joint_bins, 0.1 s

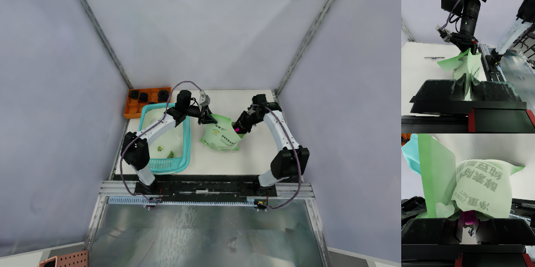R joints 7 89 82 -69 -34 41, 274 -158 221, 14 58 -80, -45 -68 -58, 21. L joints -32 100 81 0 65 8, 302 -58 279, -14 -98 -14, -98 11 16, 10. Camera -162 -7 970, 49 3 -87, 2 -100 -3

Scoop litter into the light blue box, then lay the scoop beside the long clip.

128 127 126 130 126 108 0 128 128 128 128 128 128 1
